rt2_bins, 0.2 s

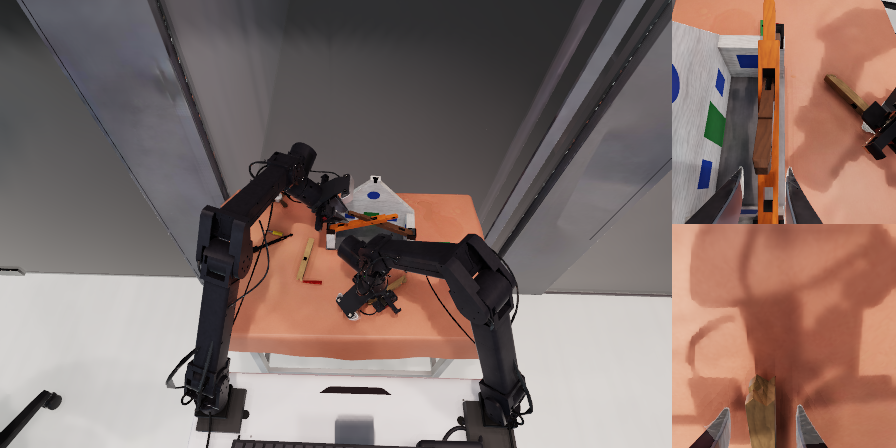R 271 -57 19, 8 -11 -99, 81 59 0, 35. L 430 34 149, -5 -72 -69, -100 5 2, 25. Camera -172 36 991, 57 2 -82, 3 -100 0

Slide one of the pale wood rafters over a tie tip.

0 128 128 126 128 128 128 145 128 128 128 128 128 128 178
